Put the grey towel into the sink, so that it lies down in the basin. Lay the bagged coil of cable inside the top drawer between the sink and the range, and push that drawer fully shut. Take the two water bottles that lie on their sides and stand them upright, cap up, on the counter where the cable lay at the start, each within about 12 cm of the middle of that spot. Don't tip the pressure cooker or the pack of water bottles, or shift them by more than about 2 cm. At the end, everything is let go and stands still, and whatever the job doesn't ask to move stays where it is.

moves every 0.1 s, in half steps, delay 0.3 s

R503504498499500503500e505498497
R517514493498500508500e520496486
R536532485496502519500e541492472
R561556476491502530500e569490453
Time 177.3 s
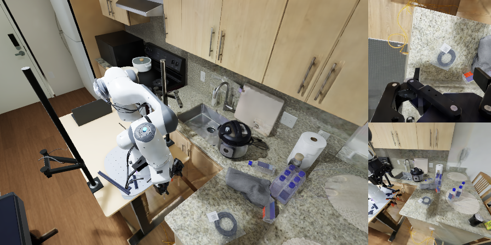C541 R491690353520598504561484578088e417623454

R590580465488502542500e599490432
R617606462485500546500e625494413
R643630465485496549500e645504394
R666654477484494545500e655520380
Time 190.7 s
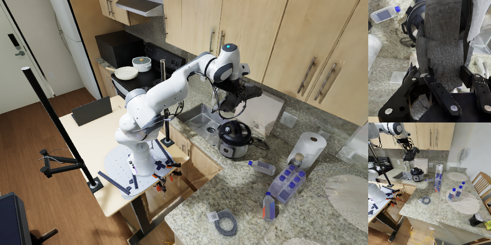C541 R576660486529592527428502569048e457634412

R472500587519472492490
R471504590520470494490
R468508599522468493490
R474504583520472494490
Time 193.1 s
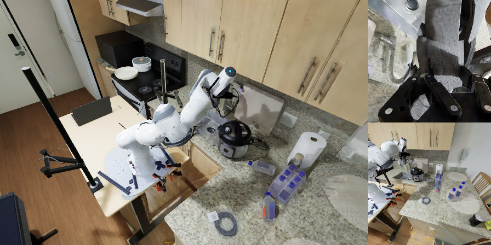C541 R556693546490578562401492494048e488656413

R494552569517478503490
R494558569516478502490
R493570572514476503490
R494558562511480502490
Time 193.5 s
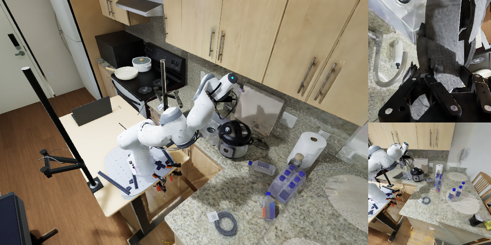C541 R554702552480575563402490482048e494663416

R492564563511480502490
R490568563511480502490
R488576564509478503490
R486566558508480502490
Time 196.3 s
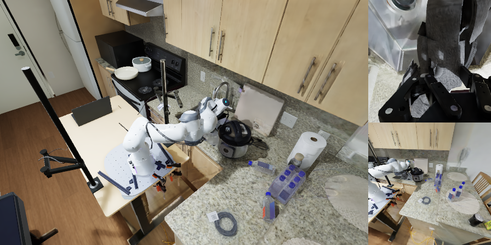C541 R552778587471579554412501452047e512697453

R476594500484512484490
R478578496487510487490
R483580492488508489490
R487584495489508488490
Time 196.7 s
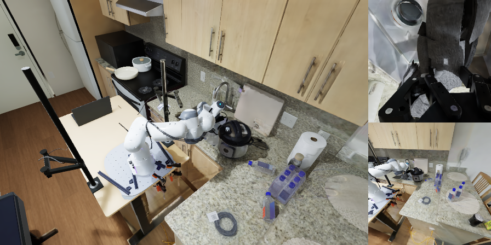C541 R553790588481583552409505459047e511698457

R483570504492506491490
R489576512492508491490
R493580522493508490490
R486568529494506492490
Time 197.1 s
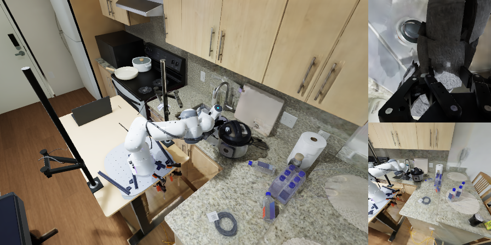C541 R557802583490587548407509464047e511699459

R485572535495506493490
R483572538497506492490
R483576538498506494490
R473566538
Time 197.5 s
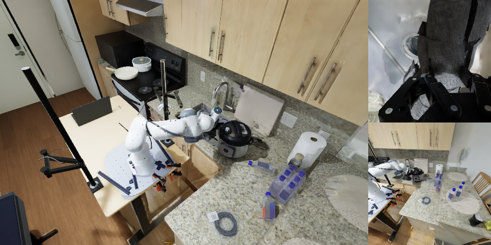C541 R562809580496589545407513466047e511701462

R469564536499504498490
R468560534
R468560534499502498490
R464564532e486532543
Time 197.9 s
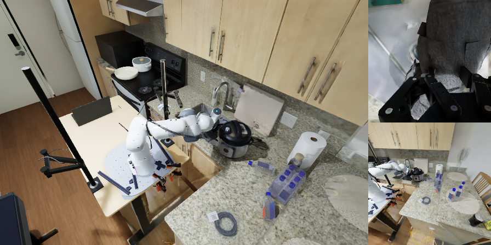C541 R567814581501590543407516468047e510704466

R458568531499502498490e484532545
R454574529
R446578527496498501490
R439580524
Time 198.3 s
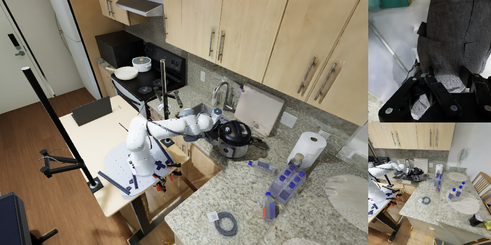C541 R571815582505590543406519471047e509706468

R433578522496498505490
R427576521498498508490
R427570521500498510490
R435554525501500509490
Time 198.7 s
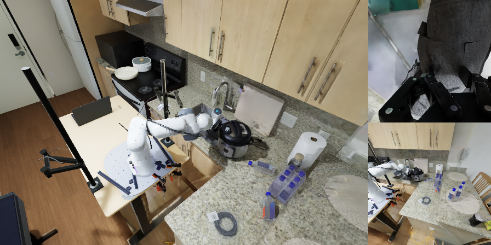C541 R574816583509590542407522471046e508707471

R441544528502500506490
R440540529502498506490
R446536527
R459528518
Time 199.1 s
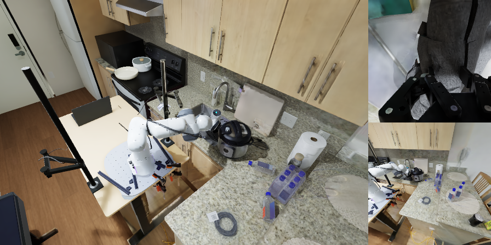C541 R572820582508591541407521471046e508709472

R480514506
R497504495
R500502493
R500502493
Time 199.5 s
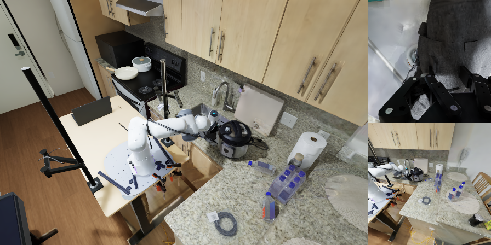C541 R565825586505591542406519470046e507711474

R500502493
R500502493
R500502493
R500500493
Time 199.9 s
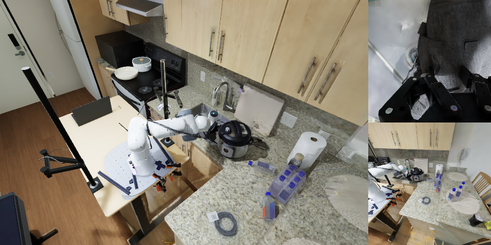C541 R565825586505591542406519471046e507711475

R500500493
R500500493
R499500496
R499500496
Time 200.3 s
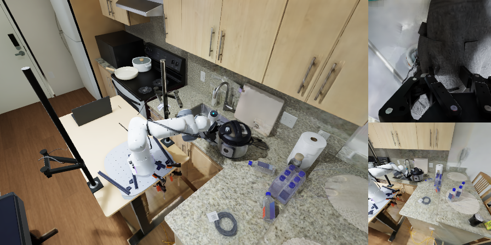C541 R565825586505591542406519471046e507711475

R499500496
R499500496
R499500496
hold
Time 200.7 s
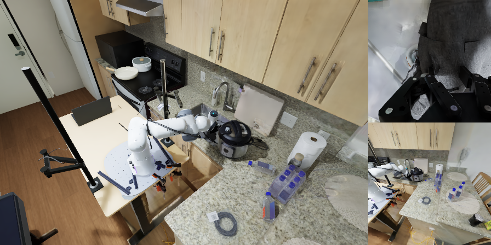C541 R565825586505591542406519471046e507711474

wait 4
R498500497500500500540
R499500498500500500540
R499500498500500500540
R497498502500500500534
R497492509501500502525
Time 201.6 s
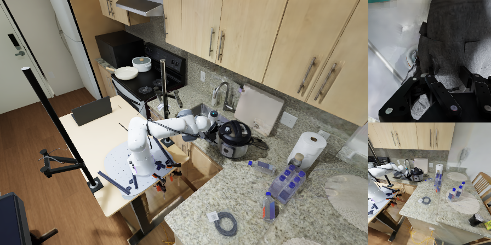C541 R565825586505591542406519471046e507711474

R499488513503500501516
R499488513502500499508
R500490510
R500492507
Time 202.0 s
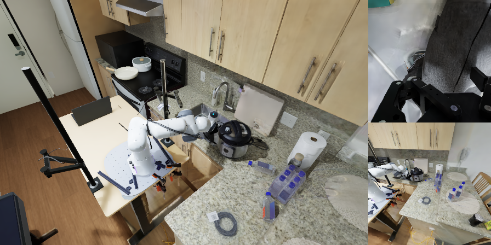C541 R565826584505591541406519470085e507711474

R501494504
R501496502
hold
hold
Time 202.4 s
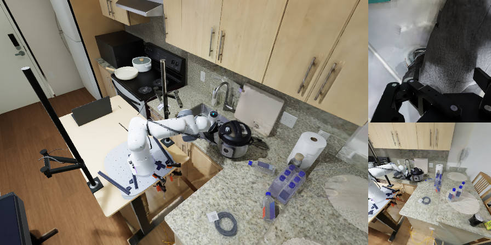C541 R565825585505591542406519470089e507711474

hold
R501476487
R498454475498500501500
R487422467497500509500
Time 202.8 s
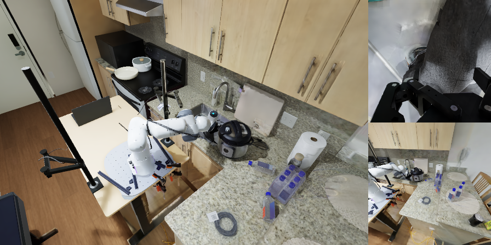C541 R565825586505590542406519470089e507711474

R476396458498500518500
R455378463496502534500
R437370468497502548500
R424368477495500557500
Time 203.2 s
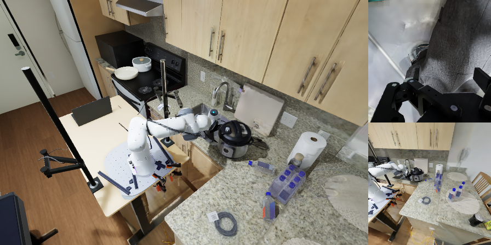C541 R565819585505590543406519471089e508706472

R421368486496498558500
R421368491499498559500
R426370495502498559500
R433370495503498558500
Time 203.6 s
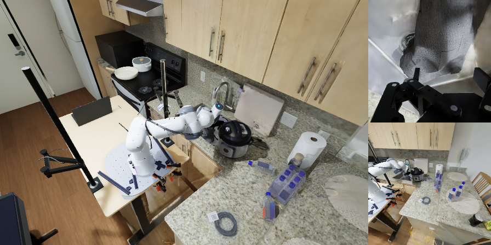C541 R560803582491591541403501475089e510697464

R442368496503500558500
R446364498503502558500
R450358500504504560500
R448350502506506559500
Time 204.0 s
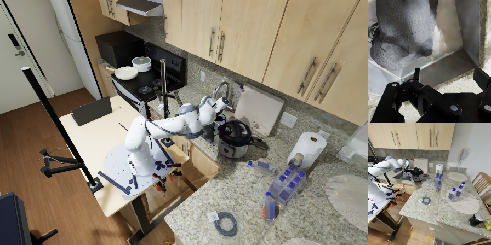C541 R546783581462584538408470475089e510690460

R448342502506506559500
R445336501507506556500
R447332500507506553500
R446332498505508547500
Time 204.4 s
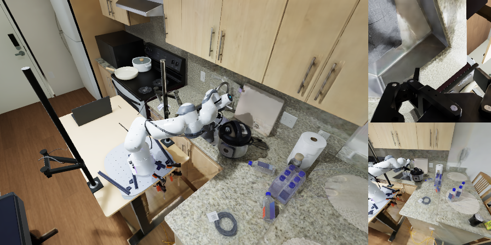C541 R535764581441571538420444478089e510688459

R444330497508508543500
R441332492506508537500e499474445
R439332488507506532500e496468437
R437332485506508527500
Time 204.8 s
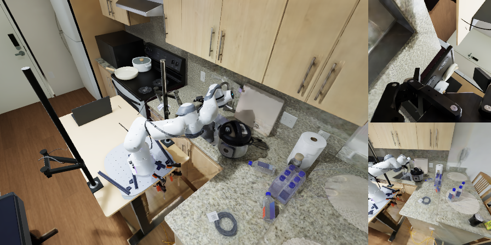C541 R525742583426554541436426482089e510686457

R438332487509508523500
R441334487508512516500
R444336492507514510500
R445336494507516503500
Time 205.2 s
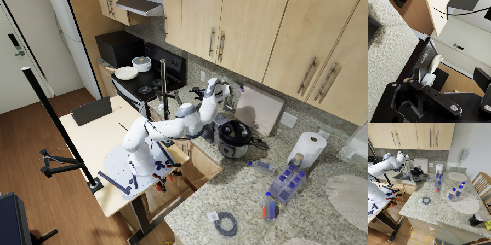C541 R513720584419541542449416484089e509682451

R445336494507516495500
R446336496507516488500
R449336496506516484500
R450336498506518477500
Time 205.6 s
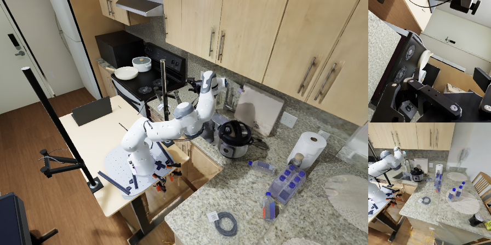C541 R500699584418536545454412486089e506674444

R454336500508518473500
R455334502508520466500e423396468
R456334503507520461500
R457332505507520454500
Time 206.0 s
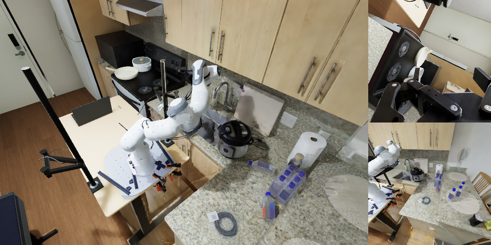C541 R487678585422541548449415489089e501662439

R460334505507520447500
R466336506507520439500
R471336510508520437500
R479334512507520435500
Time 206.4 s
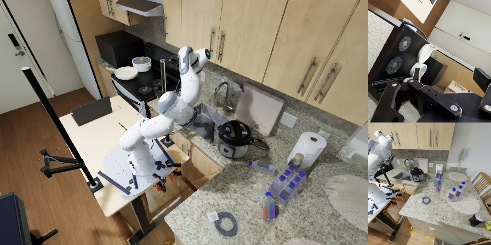C541 R474658586432552552436424493089e491649437

R482332512507518435500
R501362504508512451500
R519390496507508468500
R537414490510504483500
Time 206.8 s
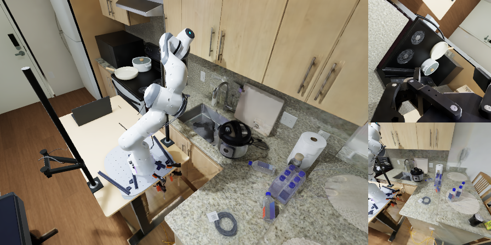C541 R463643588453569555417444499089e477636439

R545422481512502492500
R545420477514500495500
R542418476515498497500
R531422479515498497500
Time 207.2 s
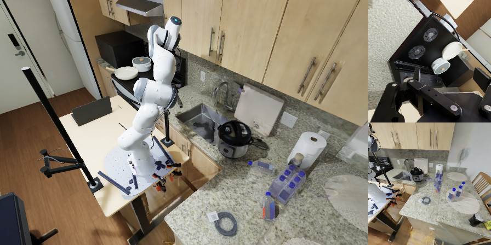C541 R458637591467577555409458504089e466630443

R518438483511496498500
R508460490509496499500
R501484497
R497500502
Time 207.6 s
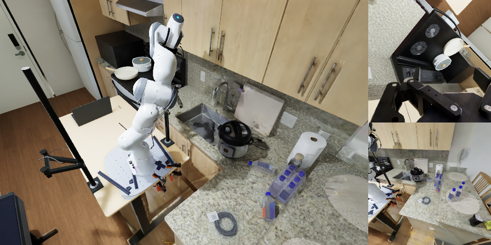C541 R463631589469575558409459504089e466630442

R496506505
R496508505
R498508504
R498508504
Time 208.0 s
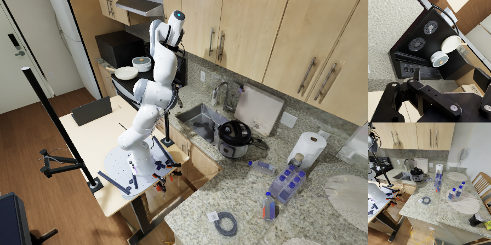C541 R464626588468574559409460501089e467630441

R498506504
R501502504
R501500504
R502498503
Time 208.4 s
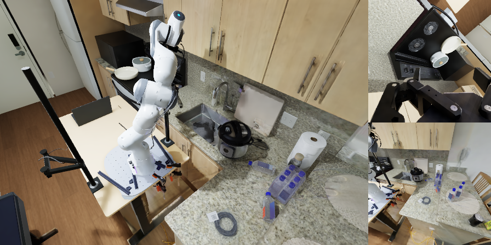C541 R464627588468574559409460501089e467630441

R502498503
hold
hold
hold
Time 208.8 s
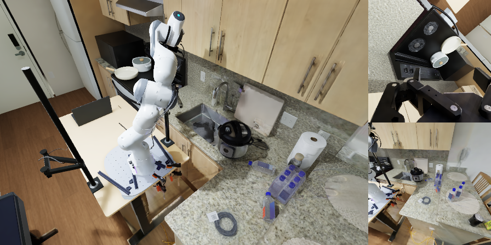C541 R464627588468574559409460501089e467630441

hold
R501502504499502498500e495498503
R498504516499504491500e483492511
R494510533499510481500e466484521
R486514558499514467500e441474538
R476522582498518455500e415464556
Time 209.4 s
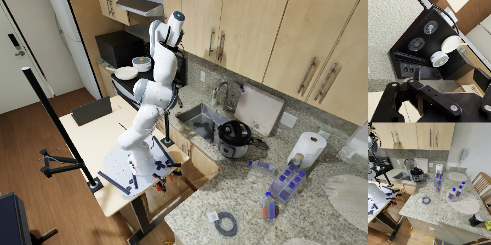C541 R464627589468574559408460501089e466630441

R466530606499522442500e388460574
R459540625499524431500e366460591
R454554642500524422500e347468606
R446572655502522414500e334482623
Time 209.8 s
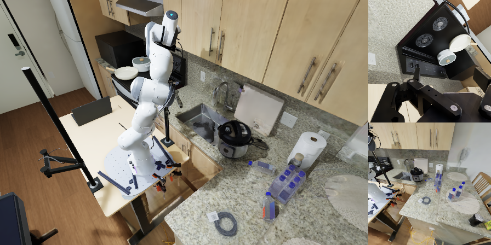C541 R462629595481576562404473504089e461628445

R438592668502514411500e327500637
R426620676503506408500e328524649
R415658681500496411500e336548660
R407690680498488412500e343574665
